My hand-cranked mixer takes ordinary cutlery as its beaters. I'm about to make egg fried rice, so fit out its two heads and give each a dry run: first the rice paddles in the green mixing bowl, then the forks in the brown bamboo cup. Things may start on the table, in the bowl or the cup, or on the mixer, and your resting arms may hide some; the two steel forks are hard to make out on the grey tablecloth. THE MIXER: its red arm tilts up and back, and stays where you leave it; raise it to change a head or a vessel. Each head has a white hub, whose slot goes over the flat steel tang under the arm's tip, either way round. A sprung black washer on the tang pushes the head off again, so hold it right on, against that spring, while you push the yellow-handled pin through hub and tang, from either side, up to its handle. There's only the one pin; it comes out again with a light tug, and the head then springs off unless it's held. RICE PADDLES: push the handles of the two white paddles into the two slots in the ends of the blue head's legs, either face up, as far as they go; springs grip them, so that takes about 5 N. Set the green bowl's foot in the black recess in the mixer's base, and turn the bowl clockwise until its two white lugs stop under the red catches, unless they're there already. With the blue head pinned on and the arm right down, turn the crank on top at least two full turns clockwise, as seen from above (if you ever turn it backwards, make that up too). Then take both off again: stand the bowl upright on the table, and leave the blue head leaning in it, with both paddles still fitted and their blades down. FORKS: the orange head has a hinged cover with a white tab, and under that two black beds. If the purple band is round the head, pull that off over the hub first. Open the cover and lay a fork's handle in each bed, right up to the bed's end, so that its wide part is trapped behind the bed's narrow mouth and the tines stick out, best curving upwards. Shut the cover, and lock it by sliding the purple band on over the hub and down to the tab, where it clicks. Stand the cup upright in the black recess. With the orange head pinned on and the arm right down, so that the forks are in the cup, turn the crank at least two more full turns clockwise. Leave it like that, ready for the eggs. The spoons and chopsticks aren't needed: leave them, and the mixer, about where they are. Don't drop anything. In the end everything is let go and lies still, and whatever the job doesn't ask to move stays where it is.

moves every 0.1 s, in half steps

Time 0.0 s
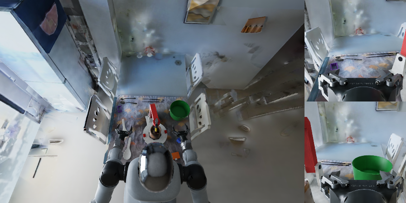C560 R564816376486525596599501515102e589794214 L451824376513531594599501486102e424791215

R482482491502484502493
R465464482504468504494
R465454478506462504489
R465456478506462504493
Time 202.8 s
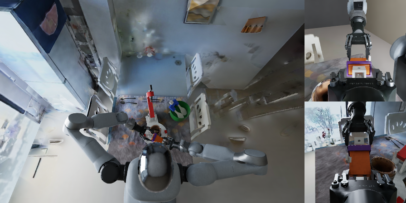C560 R521816336421550534540500592054e649726281 L512809340584543466462501408065e390717329

L527512487
L522510489
L518508491
L510502496
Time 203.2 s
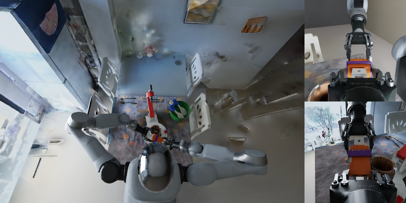C560 R522817336421551534540500592054e649726281 L516811338584543466462501407065e393718331

R498496500 L506498496
R496494500 L506496496502500498518
R496494500 L504496496502500498518
R496494500 L504496494500500498516
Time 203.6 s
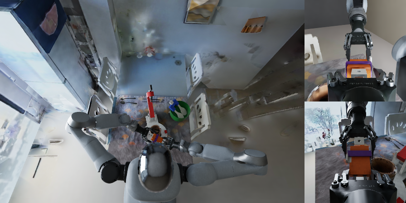C560 R521816336420550534539500592054e649726281 L517811337584543466462501408079e393718331

L500500500500500500505
hold
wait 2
L475488513
L449476524
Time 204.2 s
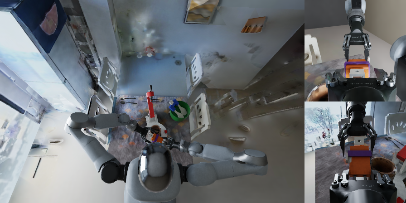C560 R521816336420550534540500592054e649726281 L515810337583543465461501408081e392718331

L435470535
L461484522
L461494526502498506500
L445496528502498510500
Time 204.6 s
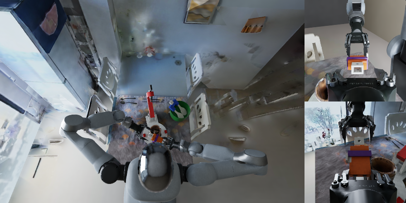C560 R521816336420550534540500592054e649726281 L506806341583544465461501408081e387715325

L434496543505494512500
L438516541505494520494
L444534541507494528494
L459530532507494522495
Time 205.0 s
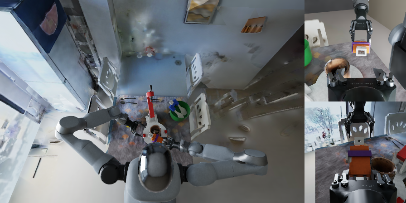C560 R521816336420550534540500592054e649726281 L493810350577557471465499406077e384711320

L463534530507494524492
L457544534507494530493
L471530525505496522495
L467532527505496522492
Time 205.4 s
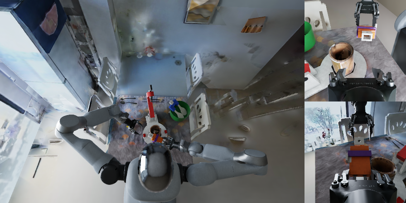C560 R521816336420550534540500592054e649726281 L486817356567571476469497405069e386708321

L457544534507494528493
L467532527507494522495
L467532525507494522491
L459542530507494530492
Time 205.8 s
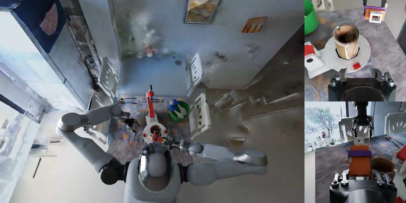C560 R521816336420550534540500592054e649726281 L479823361556581482473497404062e388705323

L469532521505496522494
L467532525505496522492
L455544534507494530493
L469532527507496522495
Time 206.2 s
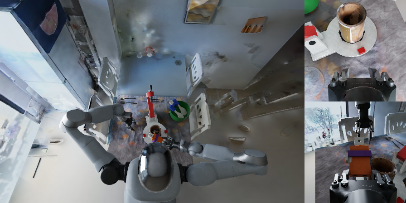C560 R521816336420550534540500592054e649726281 L471831368540591488478497403051e394702328

L467534523505496522492
L453544532507494530493
L467532525505496522495
L467530523505496520492
